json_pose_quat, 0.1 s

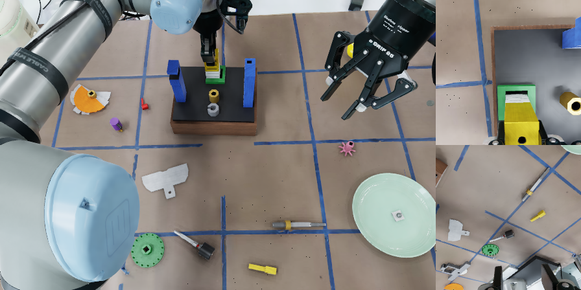R 455 -202 351, -35 42 -84, -80 -60 2, 43. L 733 19 151, 0 -1 -100, -100 5 0, 33. Camera 177 -28 802, 42 4 -91, -1 -100 -5
{"right": {"position": [0.455, -0.202, 0.351], "rotation": [0.117, -0.856, 0.430, 0.261], "gripper": 0.043}, "left": {"position": [0.733, 0.019, 0.151], "rotation": [0.002, 0.688, -0.725, 0.002], "gripper": 0.033}}

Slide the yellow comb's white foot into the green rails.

{"left": {"position": [0.733, 0.015, 0.152], "rotation": [0.005, 0.686, -0.727, 0.005], "gripper": 0.020}}
